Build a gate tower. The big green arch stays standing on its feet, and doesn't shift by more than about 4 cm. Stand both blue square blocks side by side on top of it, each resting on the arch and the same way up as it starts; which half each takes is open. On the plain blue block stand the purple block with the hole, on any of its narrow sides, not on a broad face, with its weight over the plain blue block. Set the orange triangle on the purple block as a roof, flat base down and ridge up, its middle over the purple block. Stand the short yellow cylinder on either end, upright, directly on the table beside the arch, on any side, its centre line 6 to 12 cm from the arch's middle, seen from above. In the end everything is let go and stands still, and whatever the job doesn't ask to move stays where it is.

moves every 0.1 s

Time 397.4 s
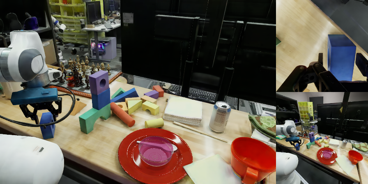C529 R413618396501600500404501473059e427495294

R500502500500500500460
R500501500501500500460
R500501500501500500460
R500501500500500500463
R500500499500500500464
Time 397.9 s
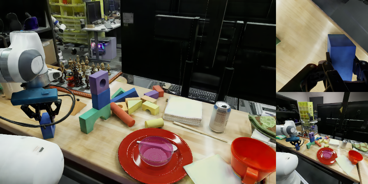C529 R413619397501600500404501473036e427495293

R500500499500500500464
R501487500500504500490
R503474500500508500490
R510457502500509500490
R516452503500509500490
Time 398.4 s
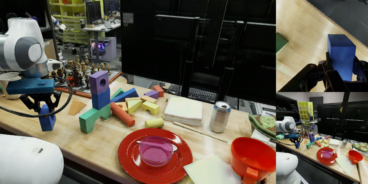C529 R416607397501600501401501483036e425497286

R524461505499510500490
R527472506499509499490
R525485506500509499490
R522488506500509500490
R519492504500509500490
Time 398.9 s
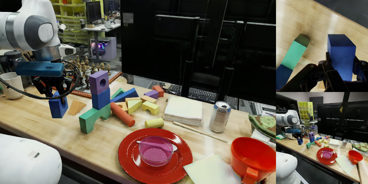C529 R428596400500600500400500501036e424498283

R520493504500509500490
R518496504500509499490
R516498505500509499490
R514499505500509500490
R514499505500509500490
